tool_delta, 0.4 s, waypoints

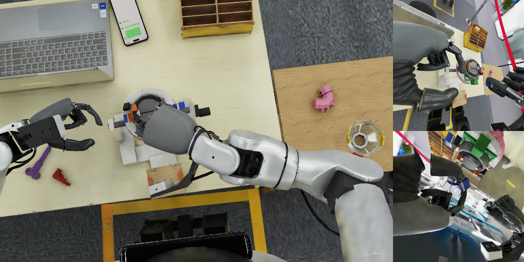R -99 955 198, -45 74 50, -69 -64 34, 17, tips 65 99 109, 66 121 143, 46 91 76, 21 106 83, 1 113 79. L -216 947 194, 87 36 -34, -32 -11 -94, 33, tips 59 -105 104, 57 -138 125, 32 -104 59, 13 -114 66, -8 -116 61. Camera 1233, 0 98 20, 100 0 0

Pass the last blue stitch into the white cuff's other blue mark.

R524532499495502504483t500500500i500500500m500500500 L534478527493509507503t500499499i500500500
